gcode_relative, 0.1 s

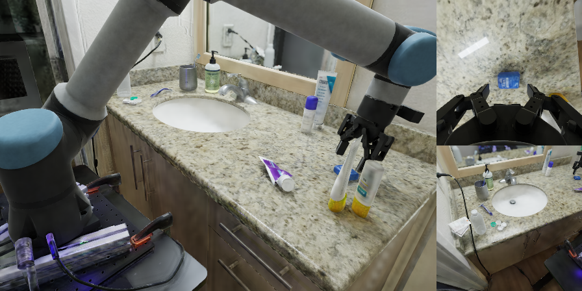R 560 -394 46, -19 14 -97, -58 -81 0, 75. Camera -93 -545 379, 66 59 -47, 68 -73 3

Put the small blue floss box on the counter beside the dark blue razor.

G91 G1 X0.1 Y-0.2 Z-5.4 A0.0 B0.0 C0.0 S75.2
